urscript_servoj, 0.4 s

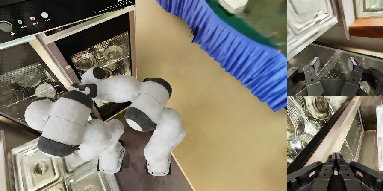R joints 44 8 17 -128 44 175 48, 371 393 387, 24 61 -75, -92 -10 -38, 1. L joints 45 -11 31 -158 137 153 77, 108 611 277, -6 78 -62, -5 62 78, 61. Camera -172 -40 1259, 48 0 -88, 4 -100 2
servoj([0.7606, 0.1373, 0.2889, -2.2289, 0.7596, 3.0466, 0.8449]) # right
rq_move(251) # right
servoj([0.7823, -0.1865, 0.5404, -2.7616, 2.3974, 2.6710, 1.3403]) # left
rq_move(72) # left

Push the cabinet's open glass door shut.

servoj([0.8142, 0.2288, 0.2225, -2.1409, 0.6468, 3.0705, 0.9445]) # right
rq_move(255) # right
servoj([0.7823, -0.1865, 0.5402, -2.7616, 2.3967, 2.6710, 1.3441]) # left
rq_move(71) # left
